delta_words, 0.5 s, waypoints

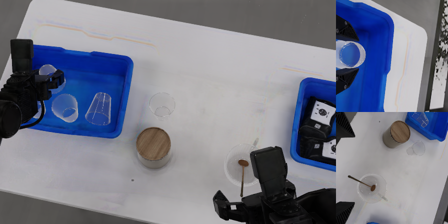R 156 903 172, -15 86 48, 97 3 26, 104. L -327 1075 513, 2 77 64, 100 -1 -2, 49. Camera 1138, 0 94 35, 100 0 0

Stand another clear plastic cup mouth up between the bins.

R left 19 down 11 away 42 tipaway 1 cw 8 tipleft 25 L right 31 up 82 near 12 tipnear 1 cw 1 tipright 9 close 8
